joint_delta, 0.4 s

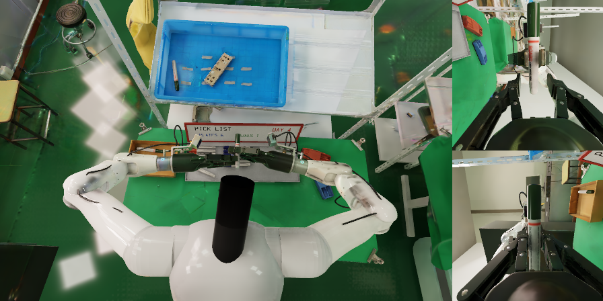R joints 74 -31 -78 72 3 -68 52, 358 -17 324, 24 97 0, 0 0 -100, 16. L joints -101 35 119 -74 -19 70 -39, 316 -31 325, 6 -100 -1, 0 -1 100, 46. Camera 32 10 1247, 33 -1 -94, 1 -100 1

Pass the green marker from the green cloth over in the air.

R513493496477490474514484 L499481507591515603475501
